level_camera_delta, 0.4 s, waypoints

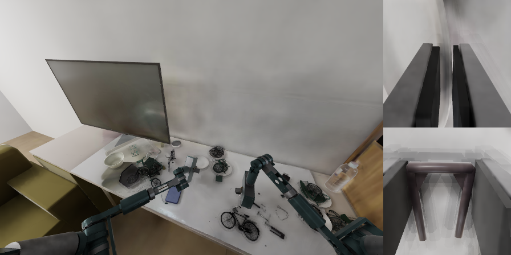R 277 731 381, 0 100 -1, 35 1 94, 26. L 14 713 595, 31 69 66, -30 72 -62, 5. Base. Camera 746, -1 54 84, 100 1 0

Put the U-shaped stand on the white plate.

R499442500502500501474 L499422471501500500495 B500500500
